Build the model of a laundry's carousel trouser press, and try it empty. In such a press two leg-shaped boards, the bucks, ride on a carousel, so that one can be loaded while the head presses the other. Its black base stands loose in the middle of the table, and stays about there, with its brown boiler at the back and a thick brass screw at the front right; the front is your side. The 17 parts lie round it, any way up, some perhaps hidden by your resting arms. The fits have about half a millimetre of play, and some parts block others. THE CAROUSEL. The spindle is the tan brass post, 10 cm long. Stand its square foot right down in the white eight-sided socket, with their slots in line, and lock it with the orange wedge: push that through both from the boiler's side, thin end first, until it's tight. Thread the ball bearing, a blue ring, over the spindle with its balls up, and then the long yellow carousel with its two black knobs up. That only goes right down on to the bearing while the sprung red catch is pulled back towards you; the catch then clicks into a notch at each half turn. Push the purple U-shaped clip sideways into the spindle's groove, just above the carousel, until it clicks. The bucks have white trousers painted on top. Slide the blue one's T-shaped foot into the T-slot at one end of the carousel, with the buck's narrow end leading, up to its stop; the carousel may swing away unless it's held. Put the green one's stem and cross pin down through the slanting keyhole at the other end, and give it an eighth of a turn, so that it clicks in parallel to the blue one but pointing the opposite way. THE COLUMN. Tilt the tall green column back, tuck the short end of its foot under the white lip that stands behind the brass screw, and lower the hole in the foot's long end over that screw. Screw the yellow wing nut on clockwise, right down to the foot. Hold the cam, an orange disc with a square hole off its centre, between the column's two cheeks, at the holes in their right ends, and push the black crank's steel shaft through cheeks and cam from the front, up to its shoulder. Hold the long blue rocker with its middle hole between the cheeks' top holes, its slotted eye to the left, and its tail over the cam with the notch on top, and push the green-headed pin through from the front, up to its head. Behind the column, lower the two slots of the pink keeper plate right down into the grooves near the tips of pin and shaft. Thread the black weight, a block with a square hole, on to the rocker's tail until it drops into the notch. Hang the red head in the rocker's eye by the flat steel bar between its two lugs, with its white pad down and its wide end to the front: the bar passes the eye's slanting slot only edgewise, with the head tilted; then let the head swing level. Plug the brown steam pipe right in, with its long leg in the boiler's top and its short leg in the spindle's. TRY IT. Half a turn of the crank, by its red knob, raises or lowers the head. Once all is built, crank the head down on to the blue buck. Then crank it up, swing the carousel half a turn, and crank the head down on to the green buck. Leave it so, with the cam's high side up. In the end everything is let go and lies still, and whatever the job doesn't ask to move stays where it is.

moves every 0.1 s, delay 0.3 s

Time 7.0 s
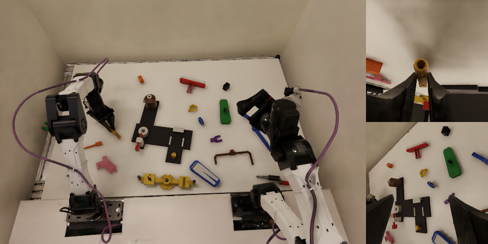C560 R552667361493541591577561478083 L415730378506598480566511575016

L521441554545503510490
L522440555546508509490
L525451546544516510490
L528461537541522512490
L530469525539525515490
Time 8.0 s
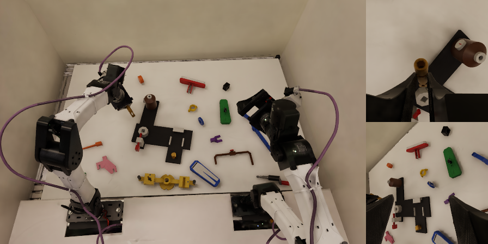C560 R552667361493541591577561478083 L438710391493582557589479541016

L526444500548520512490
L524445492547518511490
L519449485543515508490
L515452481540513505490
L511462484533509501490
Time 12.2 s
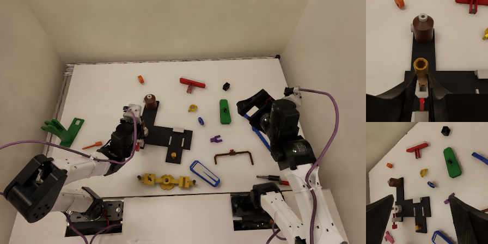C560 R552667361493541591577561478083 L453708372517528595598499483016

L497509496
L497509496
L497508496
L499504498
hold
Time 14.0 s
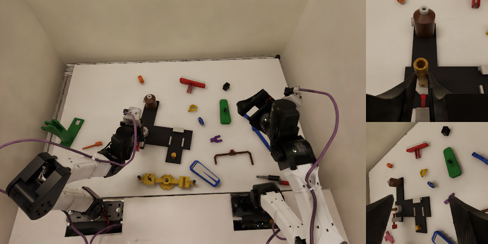C560 R552667361493541591577561478083 L452711371517529594598499483016

hold
hold
hold
hold
hold
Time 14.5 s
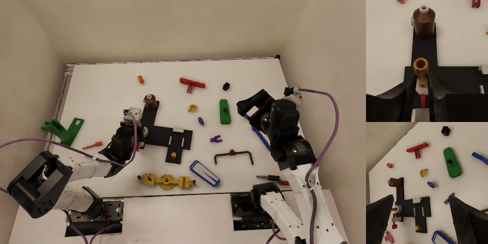C560 R552667361493541591577561478083 L452711371517528594598499483016

L500501500
L500502500
L500504500
L500504500
L500507498498500500490
L499509498498500501490
L499510497497500501490
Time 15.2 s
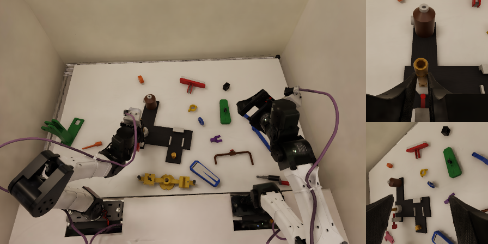C560 R552667361493541591577561478083 L452713371517529594598499483016

L498512496496500502490
L497514495495500503490
L496516493495500504490
L496516493495500504490
L496516494495504505490
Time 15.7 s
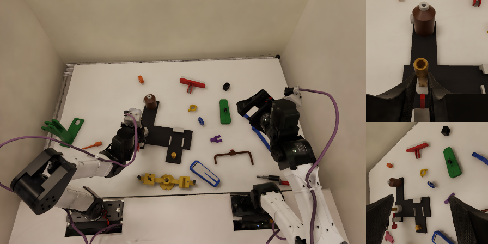C560 R552667361493541591577561478083 L452713371517529594599498483016

L495515494494507505490
L496515494494504505490
L497514493495499504490
L496513493496494503490
L494512494496490503490
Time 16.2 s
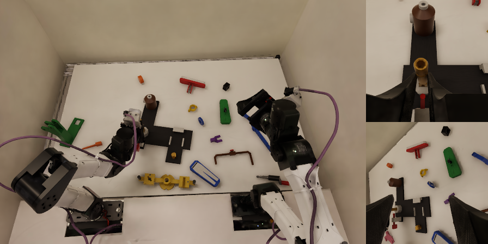C560 R552667361493541591577561478083 L452714371519529594598497481016

L494513494495495504490
L494513495494501505490
L495513496494503505490
L496513495494503506490
L496512495495502506490
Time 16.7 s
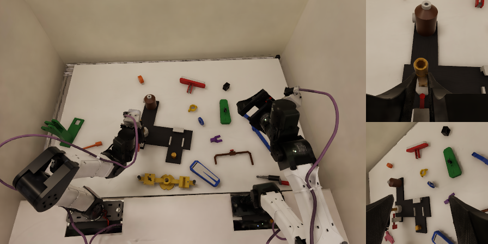C560 R552667361493541591577561478083 L452714371515528595599497486016

L496512495495502506490
L495512495495502505490
L495512495495502505490
L496511495495501505490
L495511495495501505490
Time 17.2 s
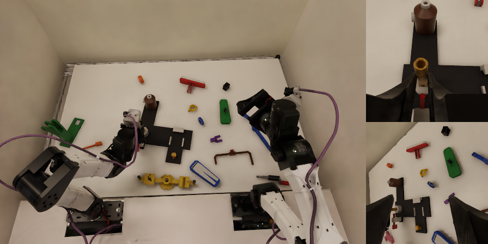C560 R552667361493541591577561478083 L452715371516528595599497484016

L495510495496500505490
L496510495496500504490
L496510496496499504490
L496510496496499504490
L496509497497499503490
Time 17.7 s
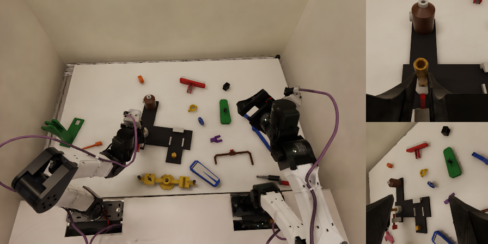C560 R552667361493541591577561478083 L452715370517530594598498483016

L496509497497499503490
L500507497499499503490
L503504498502499502490
L501507498503499501490
L498510499504498500490
L496514497501498501490
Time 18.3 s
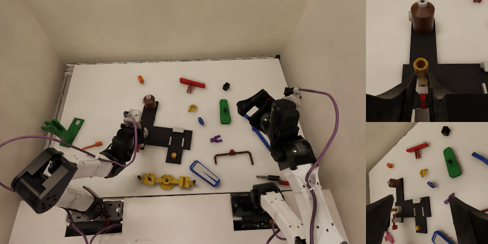C560 R552667361493541591577561478083 L452715370517530594598498483016

L495516496499498502490
L494515495497498503490
L494516493496498503490
L493518493495498504490
L492521491495498504490
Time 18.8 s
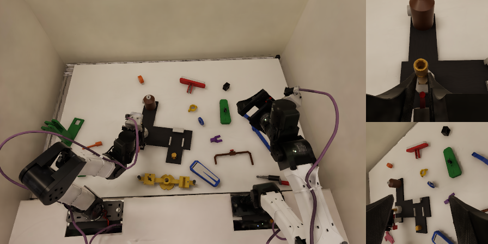C560 R552667361493541591577561478083 L452719370517530594598499482016

L492523491494498505490
L491525490493498506490
L490527489492498506490
L490527489492498506490
L491526489492498506490
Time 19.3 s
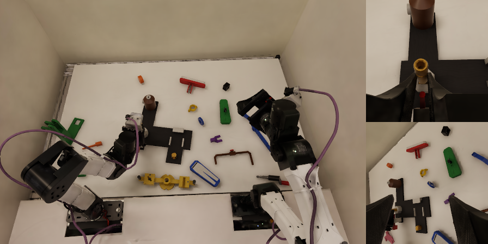C560 R552667361493541591577561478083 L452719370517530594598499482016

L491526489492498506490
L491526489492498506490
L491526489492498506490
L491526489492498507490
L491526489491498507490
L491526489491498506490
L491525489492498506490
L491525490492498506490
L495512495496499503490
L500500500500500500490
hold
L500502498
L500503498499500501514
L500502498499500501512
L500502499499500501510
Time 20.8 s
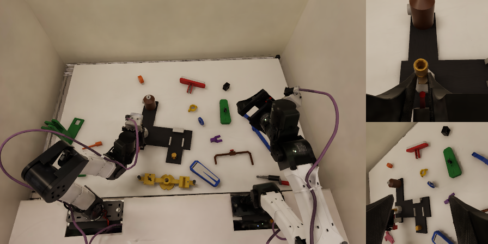C560 R552667361493541591577561478083 L452719370517530594598499483016

L503495502
L504492503503500497500
L504493503503500497500
L503491496503500497500
L502489489503500497500
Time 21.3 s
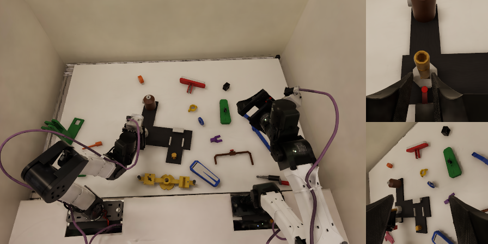C560 R552667361493541591577561478083 L451722368516534593598502482027

L500486479503500497500
L497486476502499498500
L494490477
L492497483499497499500
L491503485498496500500
L491504486497496501500
L493503487498497500500
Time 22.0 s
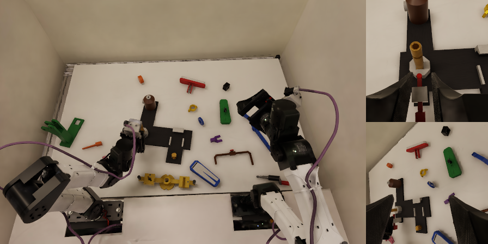C560 R552667361493541591577561478083 L452715360520528594598500479027

L494500489499497499500
L494502490499497500500
L494503490498497500500
L494502491498497500500
L494502493499497499500
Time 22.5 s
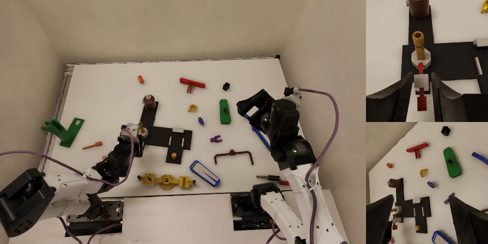C560 R552667361493541591577561478083 L451715356520529594598501479027

L495503495499497500500
L496505497498497500500
L496504498499497500500
L497502500499497499500
L498500500500497498500
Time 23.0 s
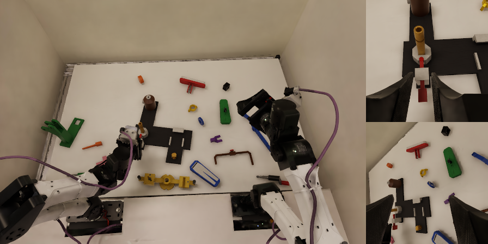C560 R552667361493541591577561478083 L450715353519530593598501479027

hold
hold
hold
hold
hold
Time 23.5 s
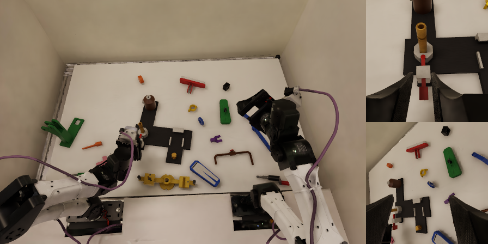C560 R552667361493541591577561478083 L449715353517531594598500482027

hold
L499509493493512507500
L498517486486523513500
L496518475481541518500
L494518466479554521500
L482509471481553521500
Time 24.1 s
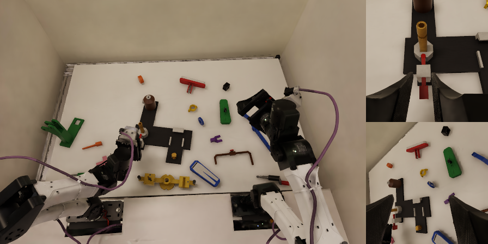C560 R552667361493541591577561478083 L449716352521534591597501477027

L475497479484550519500
L465494484485544517500
L462493486486541515500
L462496487485540513500
L462496488484540512500
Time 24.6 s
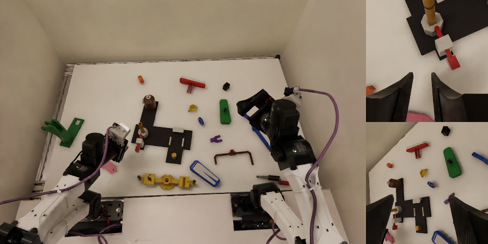C560 R552667361493541591577561478083 L431717349540559570581514443027

L461496495485538510500
L460495500487536509500
L463499505490532507500
L465499509493528505500
L474505509494521504500
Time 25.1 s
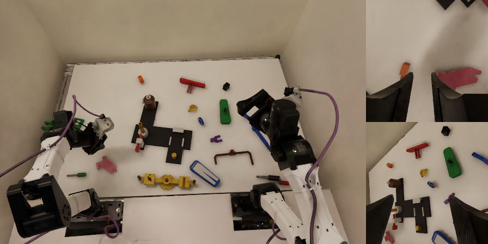C560 R552667361493541591577561478083 L409718351544582536555508417027

L480510508494516502500
L493510501495512500500
L500508497495508498500
L502501496497505497500
L503497497499503497500
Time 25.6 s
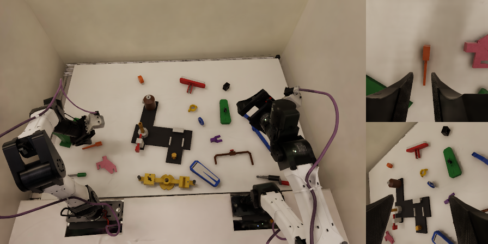C560 R552667361493541591577561478083 L398723357544588518533503406027

L504495498499503496500
L504494498500502496500
L504494498499502496500
L504493498499502496500
L504494499500501496500
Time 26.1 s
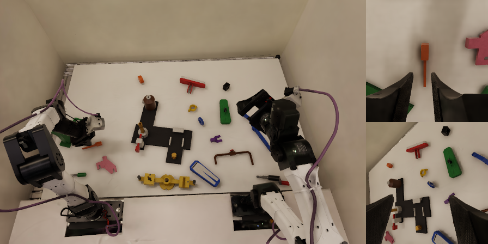C560 R552667361493541591577561478083 L398725356544588515530501405027

L503496499500500497500
L503498499500500497500
L502498500
L501499501
hold
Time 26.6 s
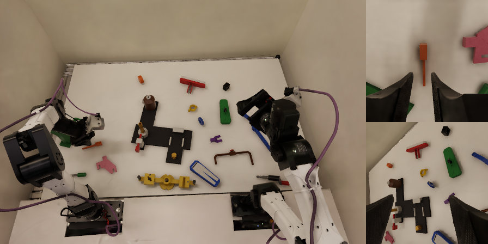C560 R552667361493541591577561478083 L398723355546588513528500404027

hold
hold
hold
hold
L500505506502498501500
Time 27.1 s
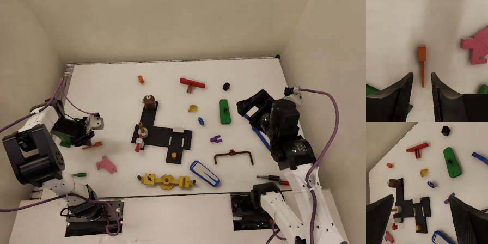C560 R552667361493541591577561478083 L399723355548587513528499404027

L502509511504497502500
L506516513504497502500
L511522510503497501500
L514524505
L512518503
L510514501
L510513499499499499500
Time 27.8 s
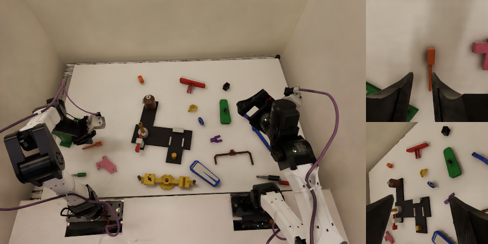C560 R552667361493541591577561478083 L399727359546587518530504405027

L512514496
L512514495
L512512494
L513514492497501499500
L514516491496502499500
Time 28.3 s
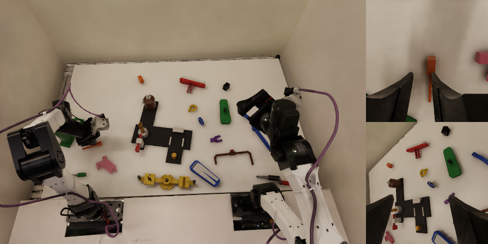C560 R552667361493541591577561478083 L401730360546587519531504405027

L514517490496502499500
L514517490496502499500
L513517489496502498500
L513516489496502498500
L512516489496502499500
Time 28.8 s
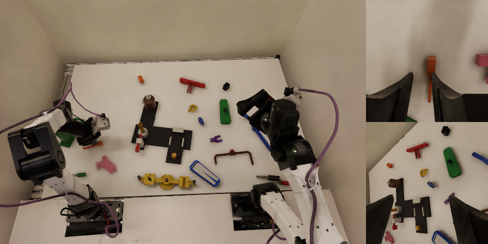C560 R552667361493541591577561478083 L401730360545587519532504405027

L512516489496502499500
L513517489496502499500
L513517489496502499500
L512517489496502498500
L512516489496502498500
L513517489496502498500
L510512488496502499508
L507508487496502499508
L505504486495502498506
L503500485495501498500
L501496484495501498500
L498492485495501499500
L498492489497501499500
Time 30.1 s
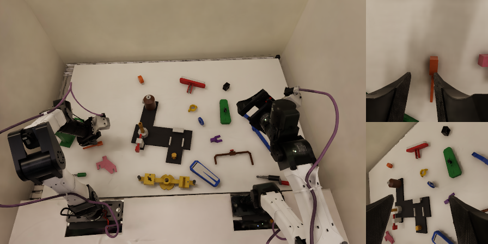C560 R552667361493541591577561478083 L401730360545587520531505405034

L498492495
L502497498
L505500499
L506503501
L507505501
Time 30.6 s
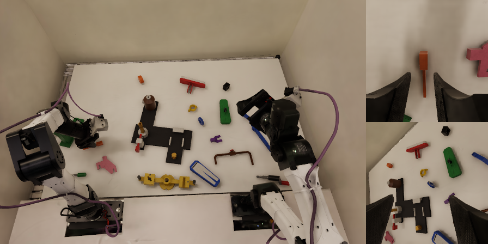C560 R552667361493541591577561478083 L401729357547587515531500405034

L508508502
L510510500
L511513498
L511515497
L511515497
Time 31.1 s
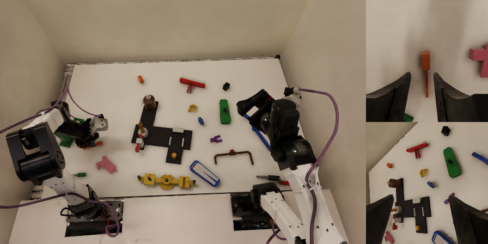C560 R552667361493541591577561478083 L401729358546587517530502405034

L511514498
L510511497
L508509496
L507507496
L507507495
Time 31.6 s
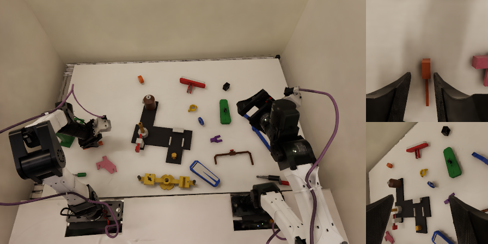C560 R552667361493541591577561478083 L403732359547587517530502405034

L507506494
L507506494
L506505495
L503503498
hold
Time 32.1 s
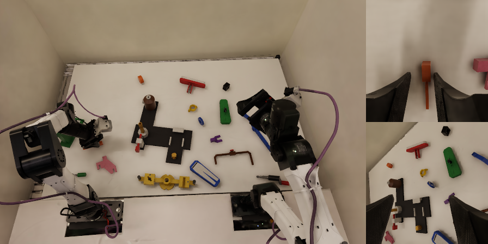C560 R552667361493541591577561478083 L404733358547587516530502405034

hold
hold
hold
L500500499500501500466
L500500499500501500466
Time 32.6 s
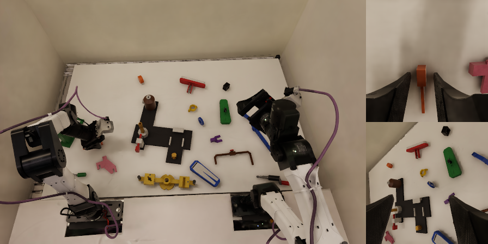C560 R552667361493541591577561478083 L405734358547587516531500405034

L500500499500500500478
L500500500500500501490
L500500500500501501489
L500500500500501500489
hold
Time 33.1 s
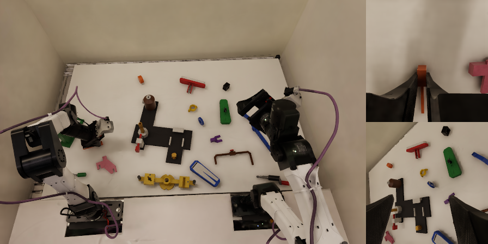C560 R552667361493541591577561478083 L405734357547587515531500405011

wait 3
L499491496498499500490
L500482491495497500490
L494471499492484504490
L488459509490471509490
L495461531491463514490
L506470542490459516490
L521482546492456514490
L528490549494453513490
L534491550499451511490
